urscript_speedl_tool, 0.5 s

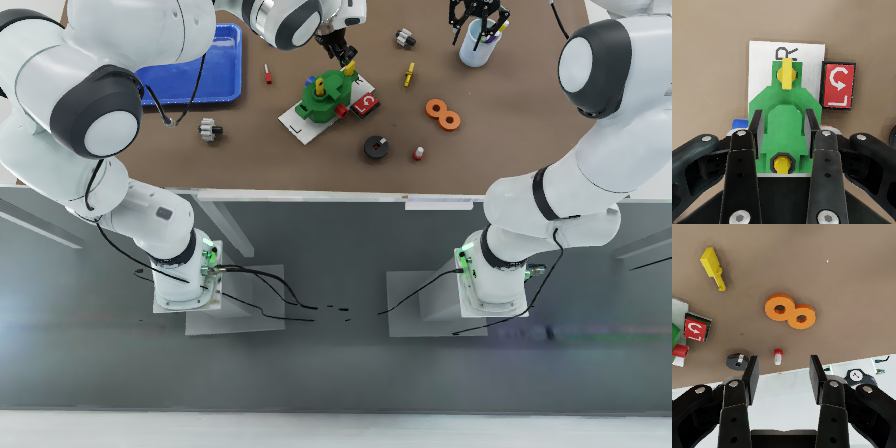R 322 812 727, -16 89 -43, 94 1 -33, 48. L 15 845 707, 18 97 18, 72 0 -70, 36. Camera 1001, 1 95 31, 100 -1 0

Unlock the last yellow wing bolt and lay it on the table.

speedl(in_tool([0.000, 0.000, 0.000, -0.01, 0.01, 0.00]), a=5) # right
rq_move(115) # right
speedl(in_tool([0.003, 0.001, 0.022, 0.00, 0.01, 0.02]), a=5) # left
rq_move(152) # left
